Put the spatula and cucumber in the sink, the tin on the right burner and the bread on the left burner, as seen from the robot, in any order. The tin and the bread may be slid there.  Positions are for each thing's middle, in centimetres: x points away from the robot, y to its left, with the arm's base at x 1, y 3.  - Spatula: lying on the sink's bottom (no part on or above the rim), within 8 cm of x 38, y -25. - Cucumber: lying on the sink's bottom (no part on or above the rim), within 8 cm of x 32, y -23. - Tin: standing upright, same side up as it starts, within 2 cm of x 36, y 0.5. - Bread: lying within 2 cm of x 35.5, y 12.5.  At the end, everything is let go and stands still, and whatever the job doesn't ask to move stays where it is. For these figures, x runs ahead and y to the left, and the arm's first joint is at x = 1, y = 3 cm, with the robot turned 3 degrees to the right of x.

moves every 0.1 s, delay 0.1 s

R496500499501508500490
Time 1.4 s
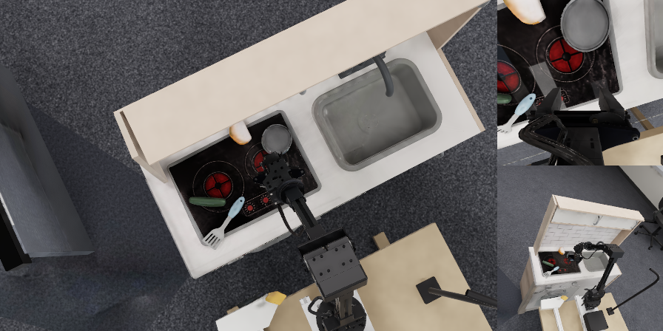C583 R518845284508600500598492516056

R492501496501516501490
R490502495500518501495
R488502494500518501500
R488502494501518501500
R487501495501518501500
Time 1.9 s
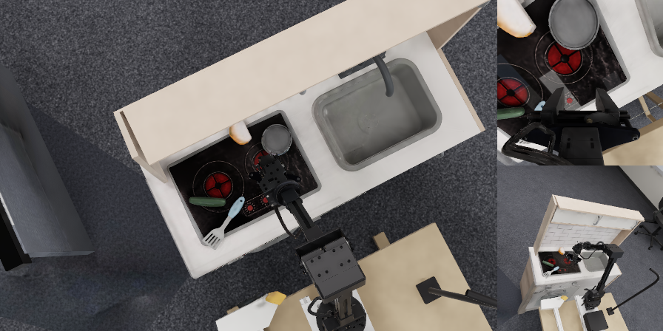C583 R516845283508600500599492487047

R486501495501518501500
R486501495501518502500
R487501494500518502500
R487501496501519501500
R486501496501518501500
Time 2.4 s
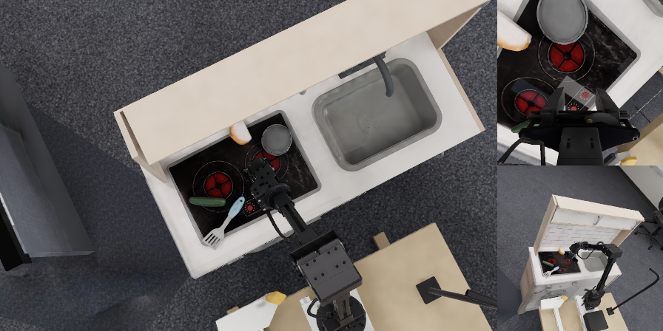C583 R510844281506600501588495454047

R486502495500517502500
R487503494500518502500
R488503495500518501500
R487503495500518501500
R487503495500519501500
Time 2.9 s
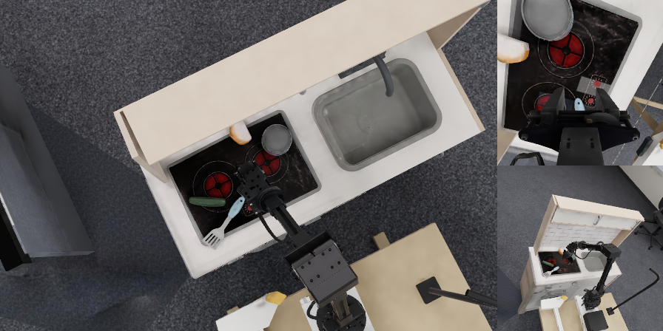C583 R505844280505600501568498427047

R487503493500518501500
R487503494500518502500
R487503494500518502500
R487503495500519502500
R487503494499519501500
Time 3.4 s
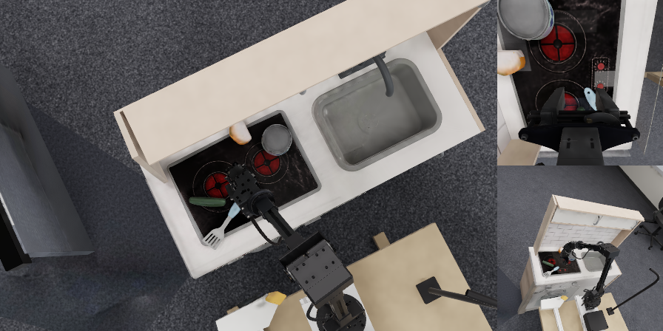C583 R500845279503600502539501408047

R487502495499518501500
R487503494499518501500
R489503494499517501500
R492503495499510501500
R493503495499507501500
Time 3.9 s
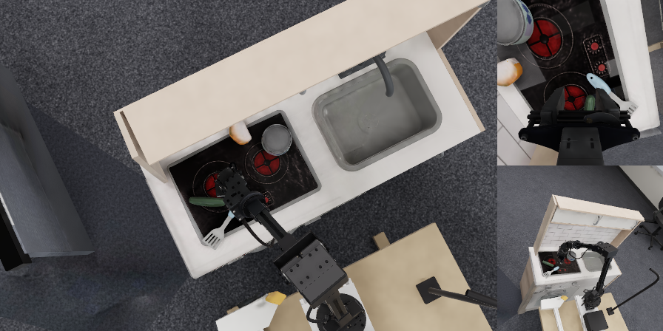C583 R495845278501600503508503400047

R492503495499508501500
R490502495499509501500
R490503495499509500500
R493503495499506500500
R496503496
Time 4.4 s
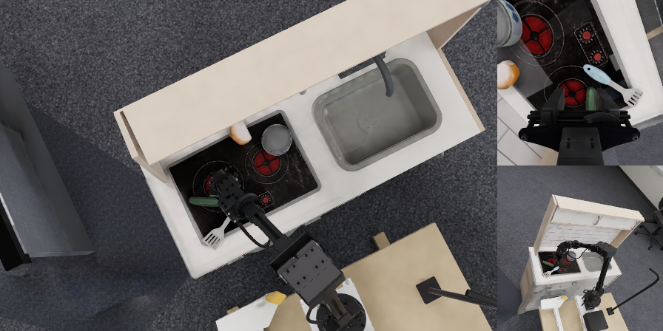C583 R492845277500600503494503400047

R498502497
R499503497
R499502497
R499502497
R499502498
R499501498
hold
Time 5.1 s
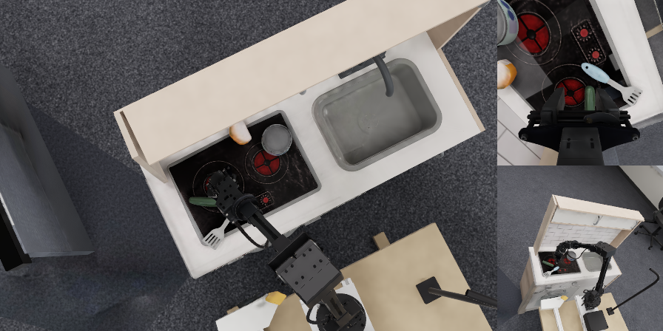C583 R491846276500600502493502400047

hold
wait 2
R487504496
R476508492
R473509490
R482506492
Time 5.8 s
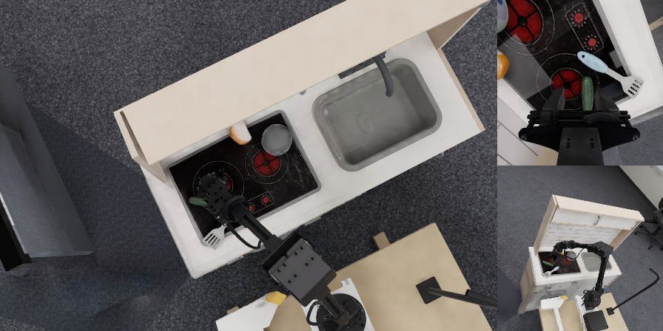C583 R485847275499600503492503400047

R492510496
R496514499
R498515499
R497511499
R497508500
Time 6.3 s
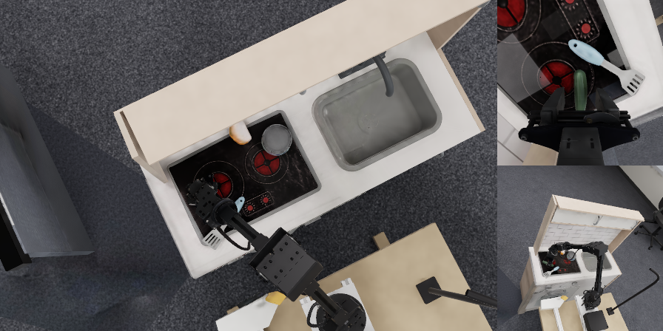C583 R482853273501600501493501400047

R498508500
R498508501
R499508501
R499507501
R499504500
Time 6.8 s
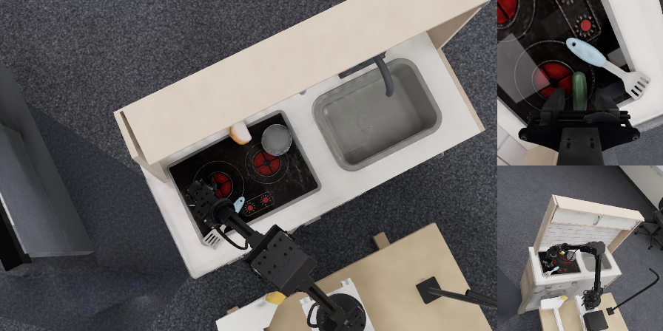C583 R481856273501600501493501400047

R499502500
hold
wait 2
R498500501
hold
hold
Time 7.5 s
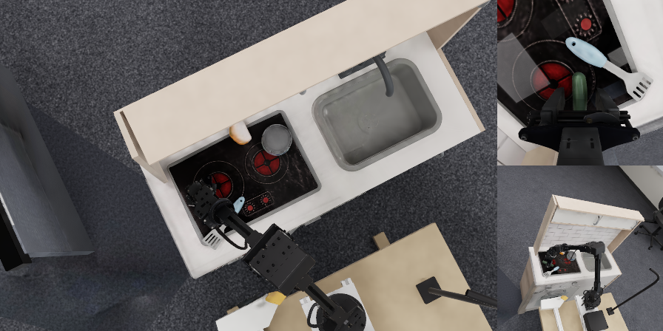C583 R481857273500600502493502400047

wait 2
R500500501500500500494
R501500501500500500494
R500500500500500500488
R500500500500500500488
R500500500500500500488
R500500500500500500488
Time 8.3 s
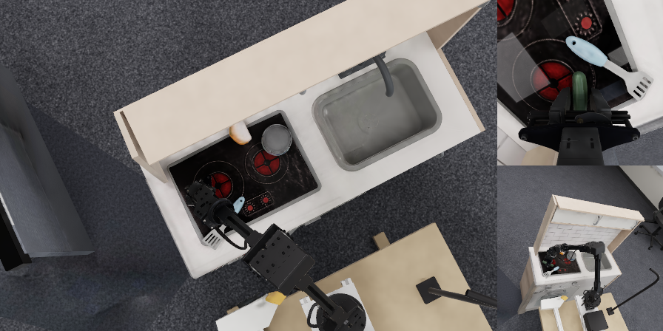C583 R481857273500600502493502400029

R500500500500500500488
R500500500500500500488
R501500500500500500490
R500500500500500500490
R500500500500500500494
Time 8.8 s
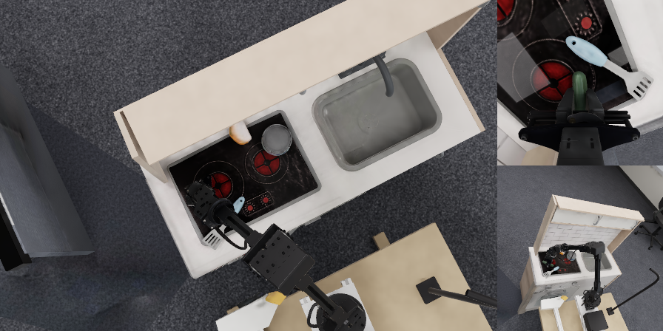C583 R481857273500600502493502400018

R500500500500500500494
R500500500500500500494
R501500500500500500504
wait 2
R504482502500495500500
R508463504499490500500
R519467512500487501500
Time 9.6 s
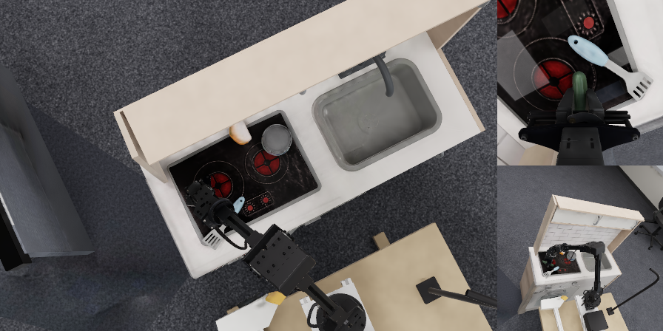C583 R480855273500600502499502400018

R529479518501488501500
R537490519500491499500
R537494520500490499500
R537496520500489500500
R538497520500490500500
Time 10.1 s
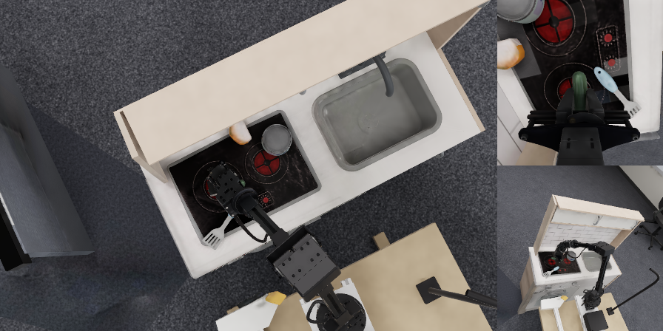C583 R493847280499600502525502403018

R539497520499490499500
R538498519499489499500
R536498519500491500500
R537498519500491500500
R538498519500489500500
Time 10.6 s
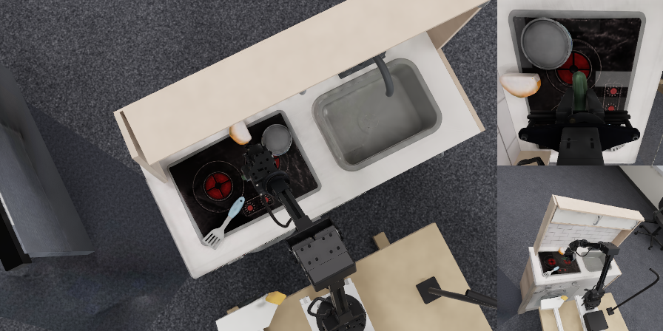C583 R509847289500600502548502412018

R527498514500494500500
R527499513500495500500
R531498517500489500500
R525498512499495500500
R528500512499496500500
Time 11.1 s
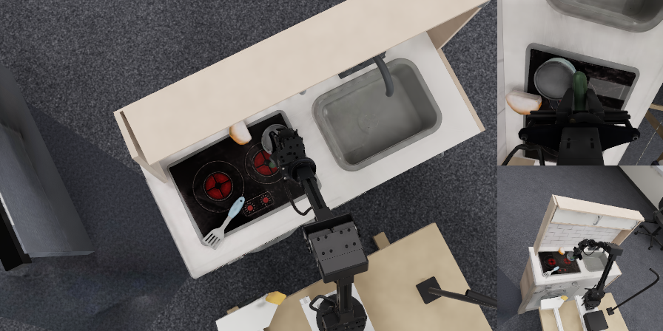C583 R522846297500600504563503423018

R531501514498489499500
R525501510499494499500
R528501511499495500500
R532500515499488500500
R533500514499491499500
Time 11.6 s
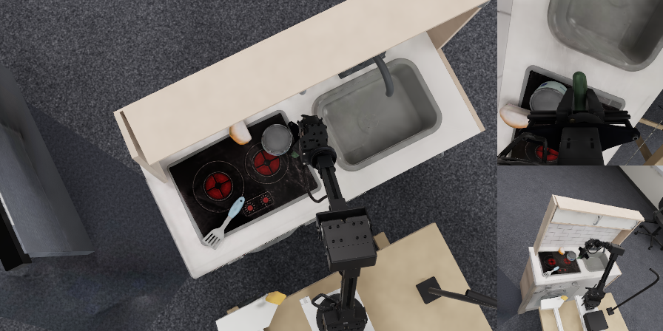C583 R533846303500600504576503436018

R535500514499492499500
R535500516498489500500
R537501516499489500500
R538507515499489499500
R537512514498489499500
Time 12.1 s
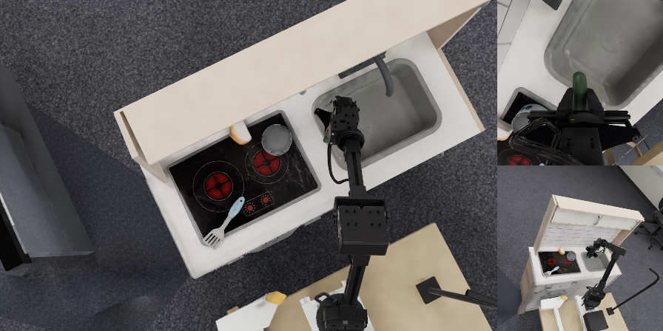C583 R548846312500600504589502454018

R527511509498493500500
R517521502498495500500
R511531500499494500500
R507536499498494500500
R506525499499496500500
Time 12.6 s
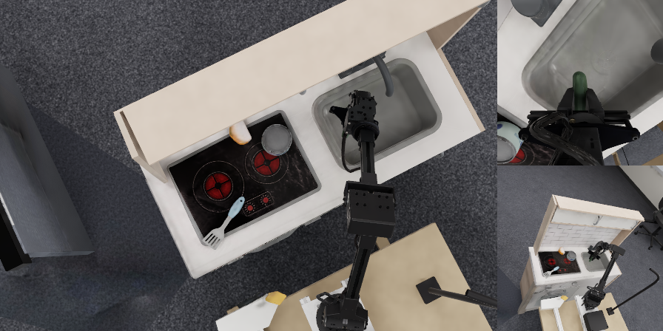C583 R556856315500600501595500468018

R505520500
R505519500
R505519499
R504516499
R504510500
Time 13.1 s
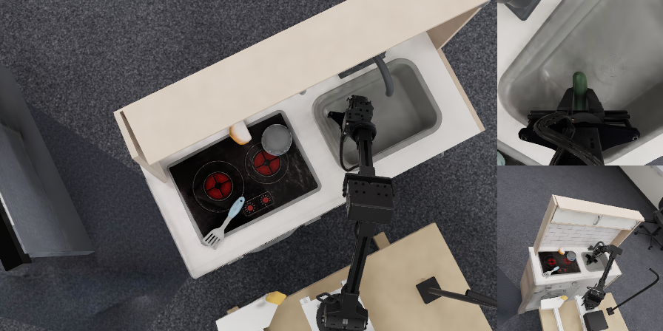C583 R557866315500600501595500470018

R504508499
R504507500
R504508500
R503508500
R504507500
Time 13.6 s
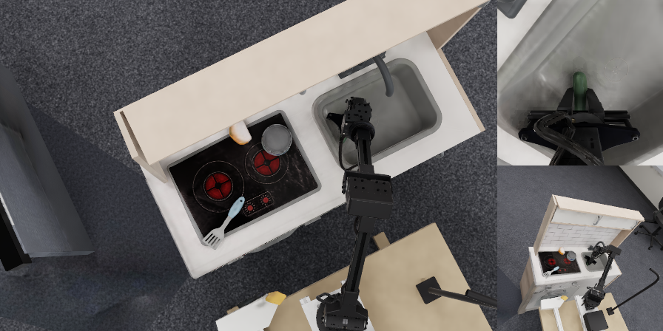C583 R557870316500600501595500470018

R503506500
R503504500
R503502500
R503501500
R503500500
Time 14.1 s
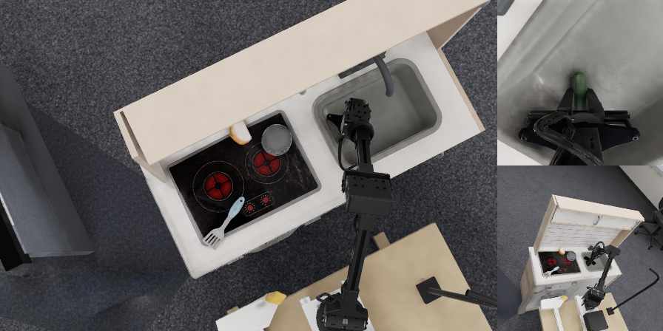C583 R557872315500600501595500470018

R503500500
R503500500
R503500500
R503500500
R503500500
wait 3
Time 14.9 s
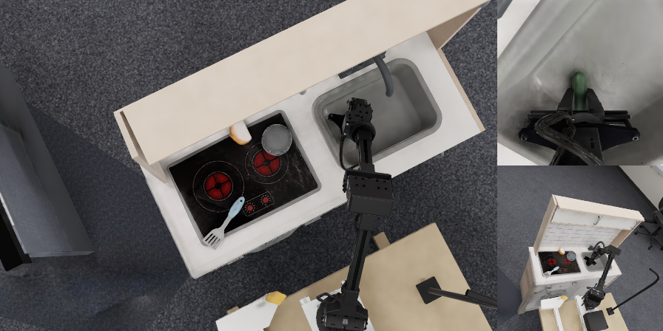C583 R558872316500600501595500470018

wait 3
R499500500500500500518
R499500499499501500518
R500500500500501500511
hold
hold
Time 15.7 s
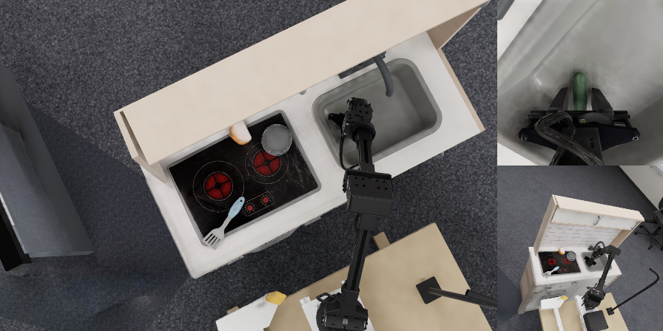C583 R558872316500600501595500470035

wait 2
R500490500
R500480500
R500471499
R501459501
R496449501500503499500
R492442500500507499500
R478458500501508499500
